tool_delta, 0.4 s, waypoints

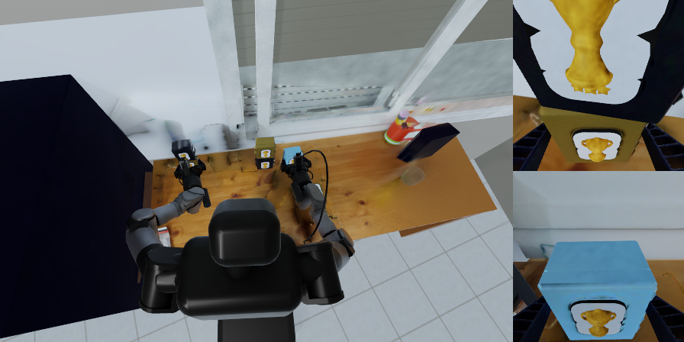R 183 1169 621, -16 31 94, 98 0 17, 95. L -374 1163 592, -30 31 90, 95 0 31, 95. Camera 1242, -1 91 42, 100 1 0

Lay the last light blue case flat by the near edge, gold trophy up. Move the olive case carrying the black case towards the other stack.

R511501491500500500476 L510503496500500500476
